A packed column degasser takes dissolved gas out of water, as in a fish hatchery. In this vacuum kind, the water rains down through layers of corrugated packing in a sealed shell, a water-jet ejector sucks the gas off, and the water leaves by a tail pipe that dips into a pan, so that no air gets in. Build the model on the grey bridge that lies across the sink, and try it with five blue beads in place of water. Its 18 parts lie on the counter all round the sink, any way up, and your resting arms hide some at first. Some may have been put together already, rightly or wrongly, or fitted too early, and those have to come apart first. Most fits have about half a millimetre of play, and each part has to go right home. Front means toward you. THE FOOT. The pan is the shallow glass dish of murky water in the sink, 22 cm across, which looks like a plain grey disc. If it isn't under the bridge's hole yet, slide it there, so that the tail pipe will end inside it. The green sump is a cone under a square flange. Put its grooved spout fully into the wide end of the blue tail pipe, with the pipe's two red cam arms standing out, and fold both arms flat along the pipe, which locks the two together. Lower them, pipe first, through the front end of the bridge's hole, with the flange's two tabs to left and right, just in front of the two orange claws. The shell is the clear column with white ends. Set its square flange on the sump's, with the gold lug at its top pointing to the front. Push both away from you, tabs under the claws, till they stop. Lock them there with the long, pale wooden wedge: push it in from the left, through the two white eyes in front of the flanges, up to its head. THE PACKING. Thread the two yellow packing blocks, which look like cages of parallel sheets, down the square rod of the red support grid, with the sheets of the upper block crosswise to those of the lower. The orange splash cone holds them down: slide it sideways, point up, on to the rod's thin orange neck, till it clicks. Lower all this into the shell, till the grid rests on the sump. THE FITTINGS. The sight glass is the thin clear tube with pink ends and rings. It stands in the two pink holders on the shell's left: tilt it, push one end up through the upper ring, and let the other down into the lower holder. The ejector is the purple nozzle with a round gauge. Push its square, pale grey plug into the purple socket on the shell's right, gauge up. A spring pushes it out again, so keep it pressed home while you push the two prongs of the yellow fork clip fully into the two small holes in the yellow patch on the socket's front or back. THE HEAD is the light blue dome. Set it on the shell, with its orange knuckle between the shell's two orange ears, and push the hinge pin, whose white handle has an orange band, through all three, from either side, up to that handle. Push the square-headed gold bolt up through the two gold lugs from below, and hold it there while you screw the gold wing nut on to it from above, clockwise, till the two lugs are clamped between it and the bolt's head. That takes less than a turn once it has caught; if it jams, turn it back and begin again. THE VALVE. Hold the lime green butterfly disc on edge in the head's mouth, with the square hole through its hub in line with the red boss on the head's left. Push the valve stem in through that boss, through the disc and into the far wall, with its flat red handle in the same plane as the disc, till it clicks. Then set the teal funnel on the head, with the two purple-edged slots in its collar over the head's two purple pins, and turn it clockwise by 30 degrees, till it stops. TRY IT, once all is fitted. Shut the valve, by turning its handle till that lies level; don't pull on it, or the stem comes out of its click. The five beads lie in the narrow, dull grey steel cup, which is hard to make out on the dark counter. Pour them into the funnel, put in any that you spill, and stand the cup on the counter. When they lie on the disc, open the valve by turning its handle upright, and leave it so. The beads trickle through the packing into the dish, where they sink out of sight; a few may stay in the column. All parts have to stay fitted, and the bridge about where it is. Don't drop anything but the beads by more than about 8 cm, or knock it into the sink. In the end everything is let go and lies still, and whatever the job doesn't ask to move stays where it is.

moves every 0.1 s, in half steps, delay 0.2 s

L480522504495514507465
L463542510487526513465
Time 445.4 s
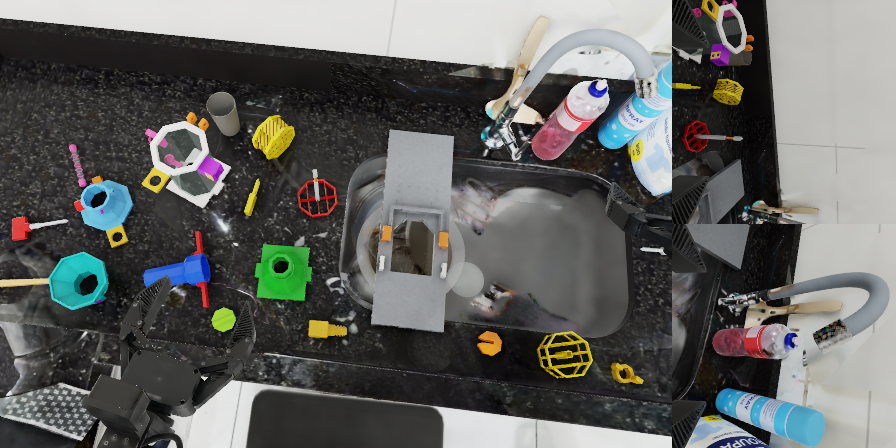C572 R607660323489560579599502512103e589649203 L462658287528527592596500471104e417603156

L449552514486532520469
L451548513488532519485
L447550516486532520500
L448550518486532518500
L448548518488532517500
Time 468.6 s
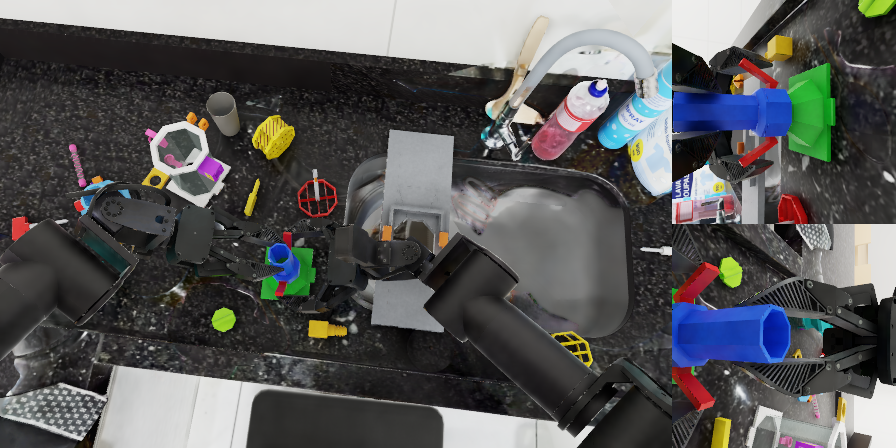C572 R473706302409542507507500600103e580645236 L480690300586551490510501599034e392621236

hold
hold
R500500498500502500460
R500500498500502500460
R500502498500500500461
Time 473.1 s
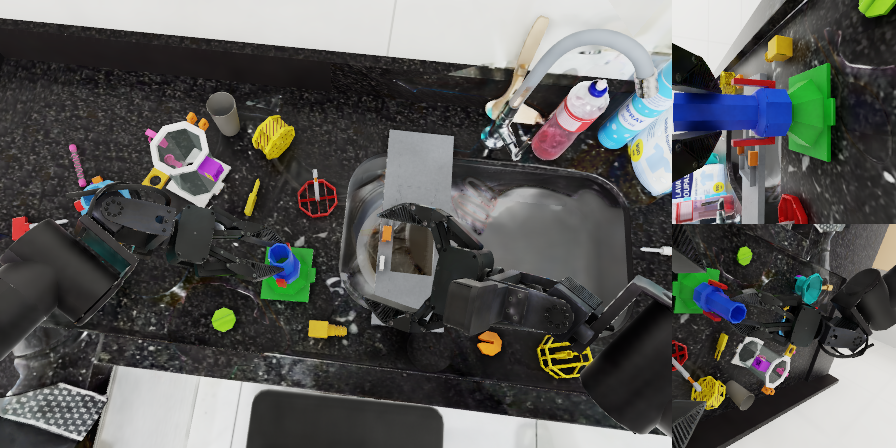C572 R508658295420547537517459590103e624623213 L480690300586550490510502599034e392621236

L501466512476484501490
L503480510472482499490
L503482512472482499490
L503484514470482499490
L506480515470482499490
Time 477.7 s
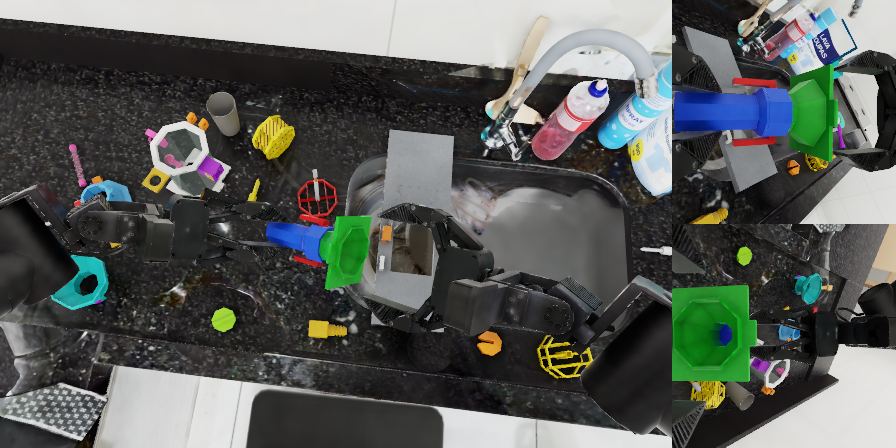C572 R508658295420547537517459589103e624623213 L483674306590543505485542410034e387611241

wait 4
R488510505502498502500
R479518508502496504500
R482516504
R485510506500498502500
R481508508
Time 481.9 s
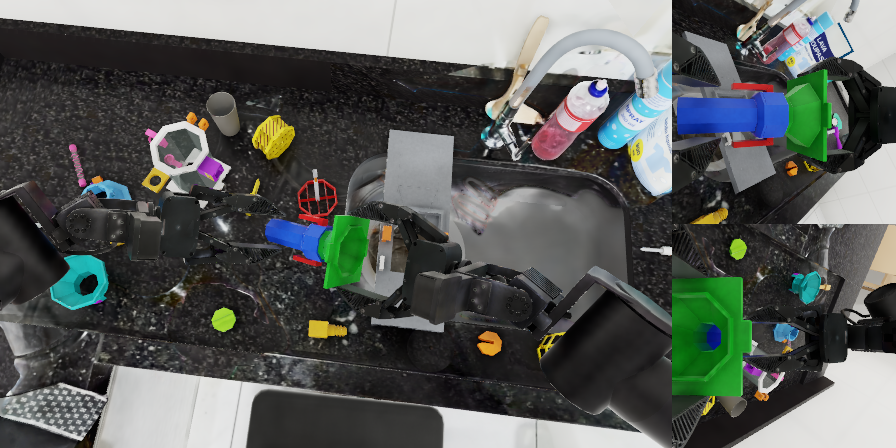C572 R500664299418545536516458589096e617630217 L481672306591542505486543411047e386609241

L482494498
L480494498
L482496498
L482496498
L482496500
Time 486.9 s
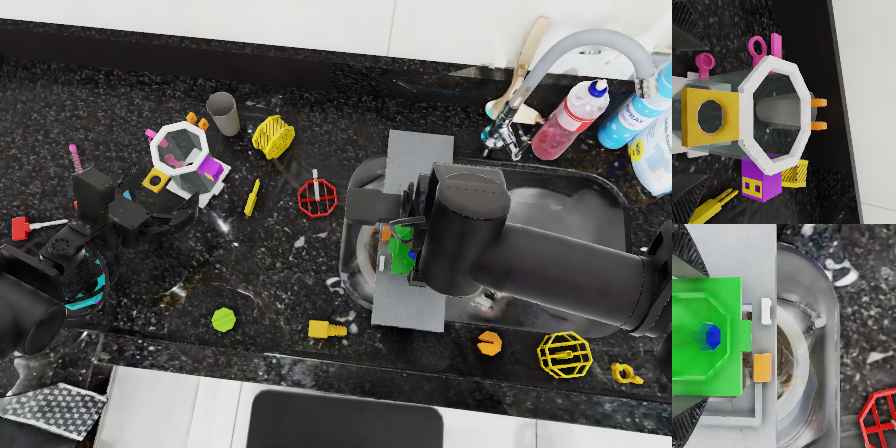C572 R536710309500600500513500599096e591619262 L432704342543550575587500451102e387615233

R502518500
R500518500
R502518500e495516490
R500516498
R499512494
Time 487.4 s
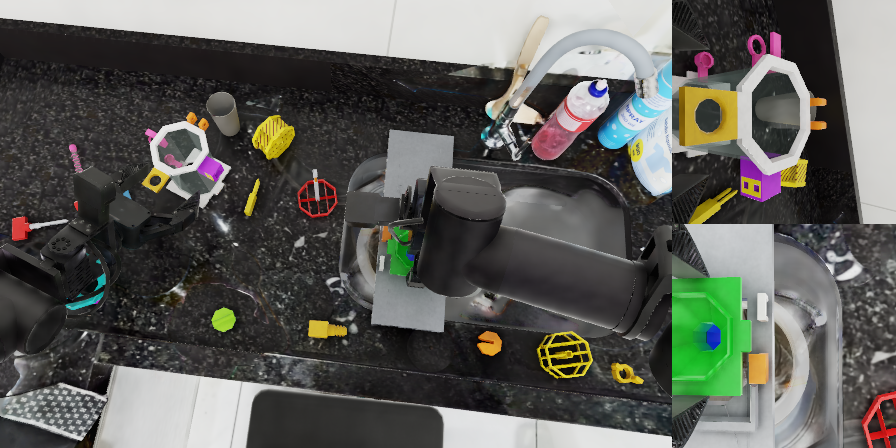C572 R536714309500600501513499599096e590621261 L433704343543550575587500451102e388615233

R500506496
hold
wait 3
R498502502
R496502502
hold
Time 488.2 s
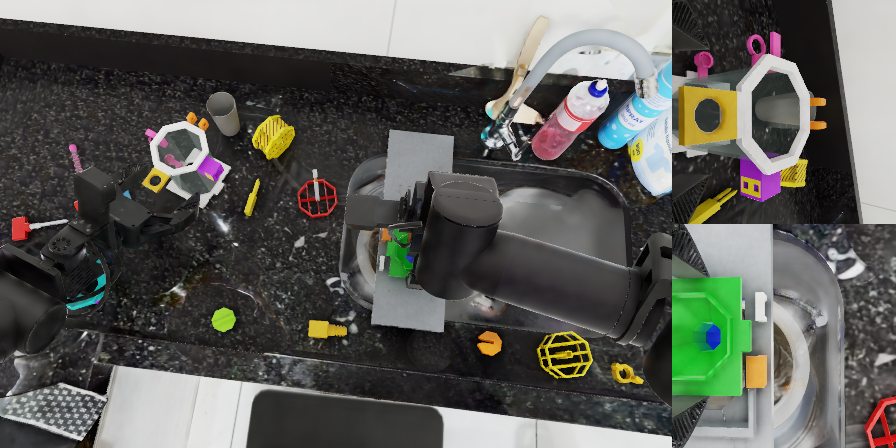C572 R536716309501600500513500599096e590622260 L433704343543550575587500451102e388615233

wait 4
R500502500
R500504500
R500506500
R500506500
R500506500
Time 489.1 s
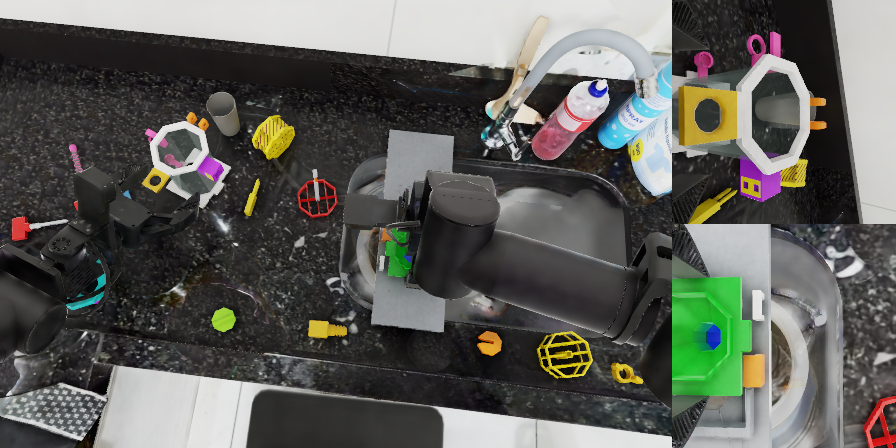C572 R535716309501600500513500599096e589623260 L433704343543550575587500451102e388615233

R500506500
R500506500
R500510500
R500514500
R500510500
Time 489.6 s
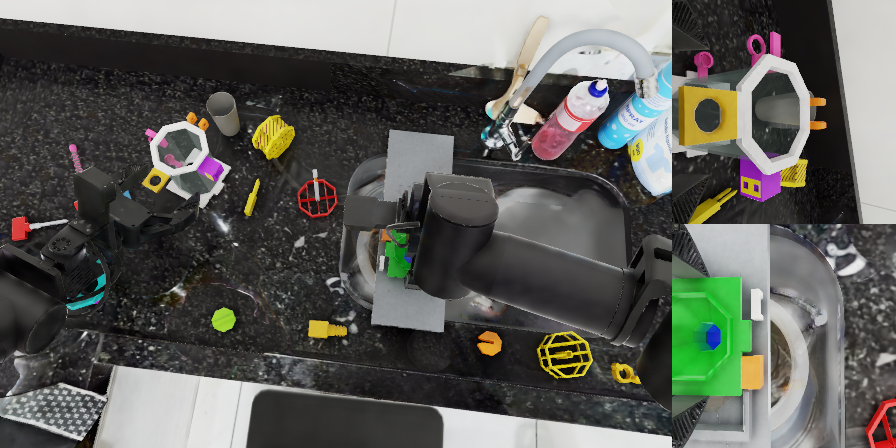C572 R535718309501600500513500599096e588623260 L433704343543550575587500451102e388615233

R500506500
R500504500
R500504500
hold
hold
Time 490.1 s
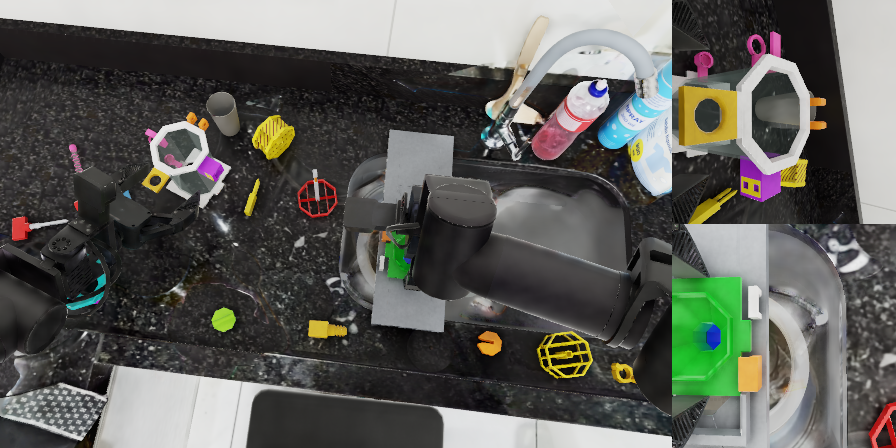C572 R536720309501600500513500599096e588624259 L433704343543550575587500451102e388616233

hold
hold
R500502500500498502514 L507510511508500495488
R500502500500498502508 L516518522515500488488
R500484498500500500506 L519522524509500491490
R502472500 L513516523504498498495
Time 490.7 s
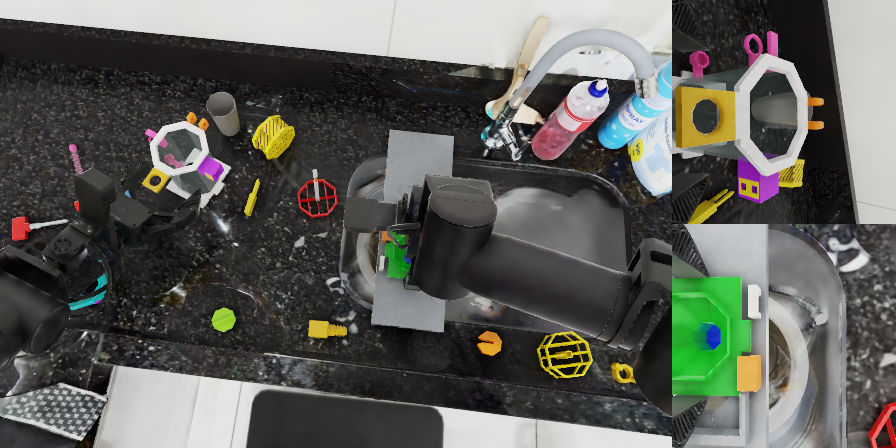C572 R535720309500600500512500599097e588624259 L434705344544546577587500450098e389618234

R502468504 L507504523
R506480503 L503504512
R504484502 L505504510
R504484502 L505506508
R504482504 L505506508
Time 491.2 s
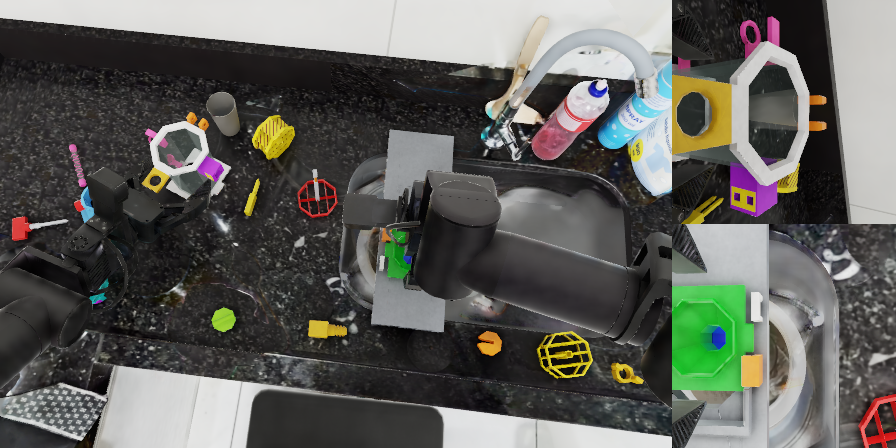C572 R535715309500600500513500599102e589622260 L436708349545543579587500451091e395625235

R506484501 L503506508
R506484501 L503506508
R504484502 L505506508
R504488502 L503506506
R504494502 L502504502
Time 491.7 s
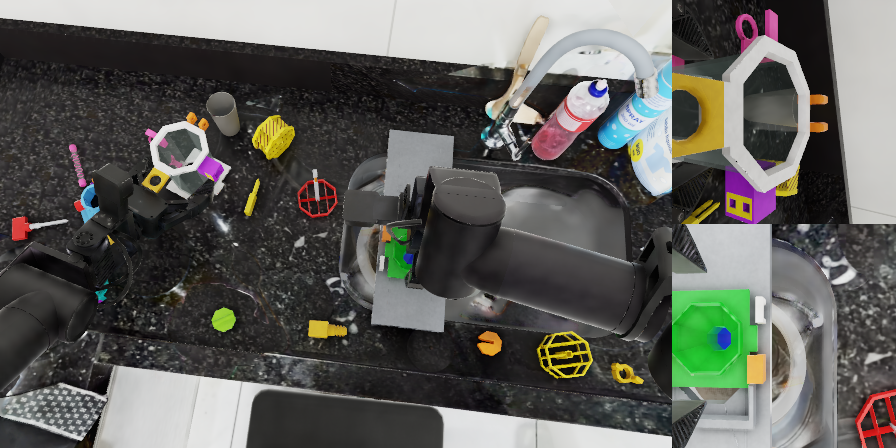C572 R535711309500600500512500599102e590621261 L438709351545543579587500451091e397627237

R506498501
R504500502
R504500500
R504500500
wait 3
L498500500500500500471
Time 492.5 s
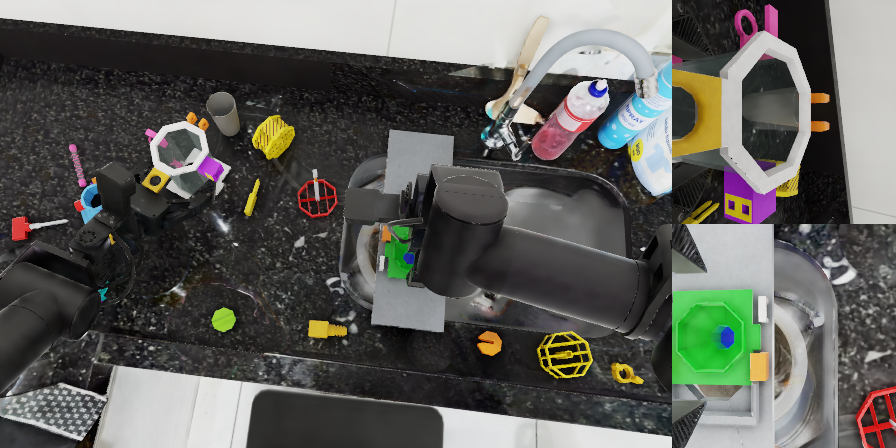C572 R535710309500600500513500599102e591620261 L438709351545543579587500451091e398628237

L498500500500500500471
L500500500500500500476
L500498500500500500484
L500498500500500500484
L500498500500500500484
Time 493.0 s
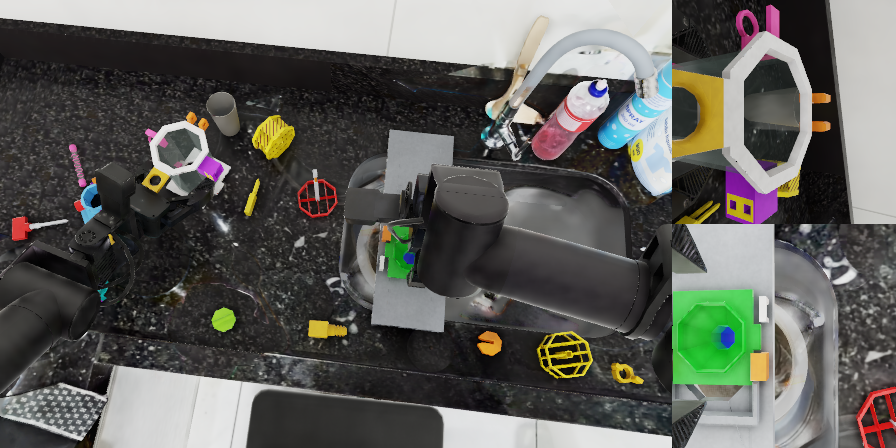C572 R536710309500600500513500599102e591620261 L438709351545543579587500451078e398628237

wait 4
R529478493505506513500 L502470498
R559458484511514527500 L506442495
R571458482509518527500 L526446481502500500490
R554466480507512523500 L545468467502496500490
R545468485508510521500 L561486451
R533482488505508512500 L545492465
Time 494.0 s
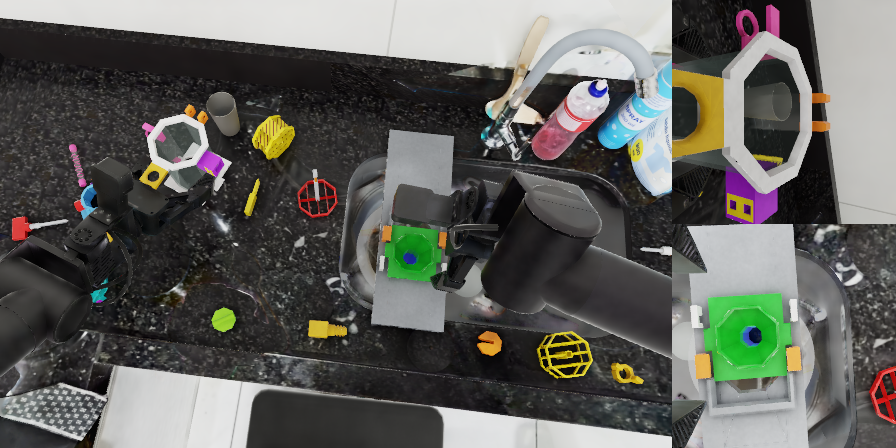C572 R545703307485599507520496598102e608620249 L441701349543543580588500452078e392621235

R533482488505510512500 L539492468500498500490
R535474486506510517500 L546490463500494500490
R553470486508512519500 L565488451500498498490
R537482490505508512500 L545492467
R539482488503508512500 L541492469500498500490
